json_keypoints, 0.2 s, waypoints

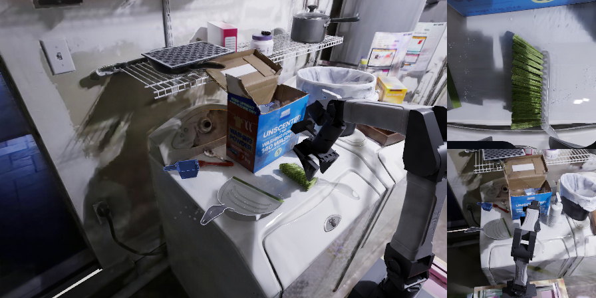R 334 -105 66, 27 6 -96, -1 -100 -6, 74. Camera 17 535 610, 65 -50 -57, -61 -79 1
{"arm": {"points": [301.5, -112.1, 181.8, 334.3, -58.6, 69.3, 333.4, -152.0, 63.6]}}

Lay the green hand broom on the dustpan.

{"arm": {"points": [309.4, -115.7, 187.5, 343.9, -68.9, 72.6, 342.4, -162.1, 72.0]}}
